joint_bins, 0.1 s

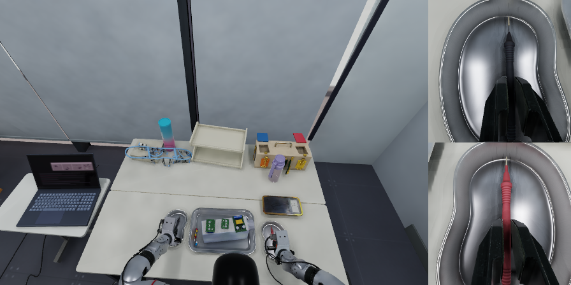R joints -34 -84 65 -23 93 4 -30, 277 -210 16, 70 8 -71, 11 -99 -1, 9. L joints -42 85 -66 -3 -94 13 8, 312 254 16, 67 -13 -73, -15 -99 3, 9. Camera -75 47 1052, 68 3 -73, 5 -100 0

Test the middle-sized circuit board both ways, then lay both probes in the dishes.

128 128 128 128 129 129 128 0 128 128 128 128 128 129 128 0
